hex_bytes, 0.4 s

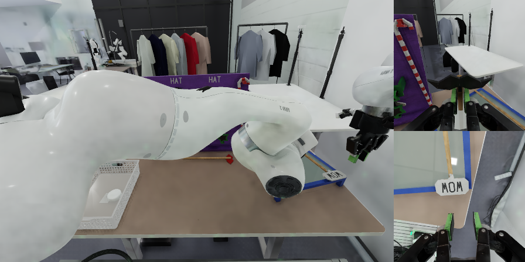R 548 399 490, -1 100 0, 97 0 23, 32. L 289 303 575, 36 6 93, 93 0 -36, 9. Camera 558, -2 48 88, 100 4 0

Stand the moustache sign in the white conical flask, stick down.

8008008008008008009AA76880480780E81B7FAFFF
